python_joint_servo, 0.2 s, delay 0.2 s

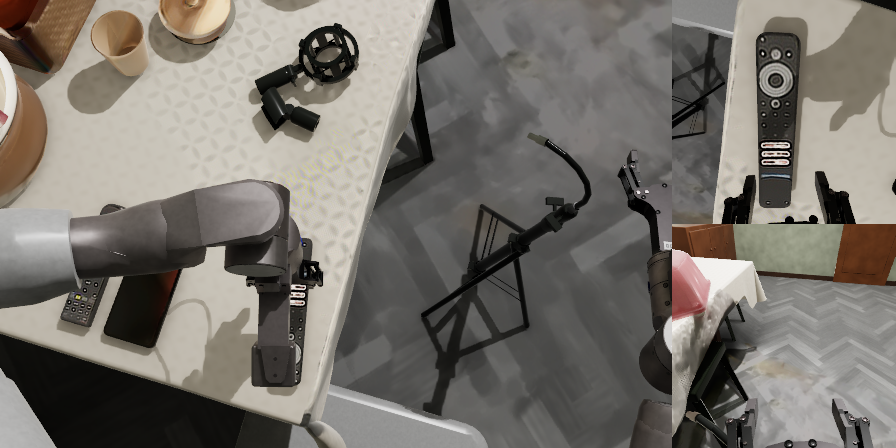R joints 0 12 -1 -101 5 26 6, 567 -242 136, 95 12 -29, 14 -99 3, 70. L joints -66 55 89 -117 23 -12 -79, 305 180 57, -1 0 -100, -28 96 0, 57. Camera 149 66 1008, 25 7 -96, 28 -96 0
right.servo_j([-0.007, 0.214, -0.012, -1.768, 0.088, 0.447, 0.103])
right.gripper.move(0.070)
left.servo_j([-1.156, 0.966, 1.554, -2.036, 0.396, -0.208, -1.380])
left.gripper.move(0.057)

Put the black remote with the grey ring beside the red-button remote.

left.servo_j([-1.212, 0.938, 1.618, -2.056, 0.399, -0.211, -1.367])
